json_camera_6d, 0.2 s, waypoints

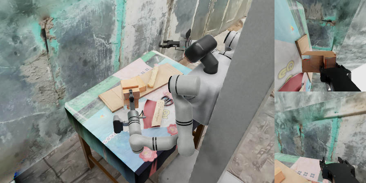R 191 -347 1614, -85 -12 52, 48 -59 65, 64. L -35 24 1215, -10 -66 74, 0 -75 -67, 53. Camera 1040, 0 -73 -69
{"right": {"position": [0.191, -0.347, 1.614], "rotation": [-0.226, -0.800, -0.556, 0.484, -0.588, 0.649], "gripper": 0.064}, "left": {"position": [-0.035, 0.024, 1.215], "rotation": [-0.995, 0.072, -0.075, -0.004, -0.745, -0.667], "gripper": 0.053}}

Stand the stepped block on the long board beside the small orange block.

{"right": {"position": [0.191, -0.347, 1.614], "rotation": [-0.226, -0.800, -0.556, 0.484, -0.588, 0.649], "gripper": 0.064}, "left": {"position": [-0.038, -0.025, 1.257], "rotation": [-0.978, 0.146, -0.147, -0.005, -0.727, -0.686], "gripper": 0.012}}
